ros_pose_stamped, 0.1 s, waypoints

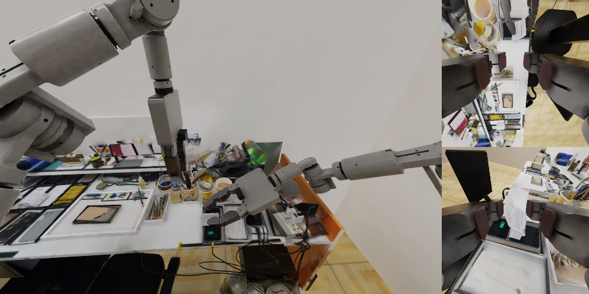R 455 55 91, -18 87 -45, 96 25 11, 62. L 478 153 285, 0 -1 -100, -100 -2 0, 49. Base. Camera 53 1 635, 87 1 -49, 0 -100 -1
right_pose: {position: {x: 0.4553, y: 0.0545, z: 0.0910}, orientation: {x: -0.498, y: -0.691, z: -0.355, w: 0.386}}
right_gripper: {position: 0.0618}
left_pose: {position: {x: 0.4782, y: 0.1527, z: 0.2847}, orientation: {x: 0.712, y: -0.702, z: 0.003, w: 0.004}}
left_gripper: {position: 0.0494}
base: {forward: 0.0000, left: 0.0000, turn_left: 0.000}

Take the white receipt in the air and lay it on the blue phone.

right_pose: {position: {x: 0.4480, y: 0.0538, z: 0.1012}, orientation: {x: -0.502, y: -0.689, z: -0.354, w: 0.384}}
right_gripper: {position: 0.0777}
left_pose: {position: {x: 0.4784, y: 0.1525, z: 0.2844}, orientation: {x: 0.711, y: -0.703, z: 0.001, w: 0.003}}
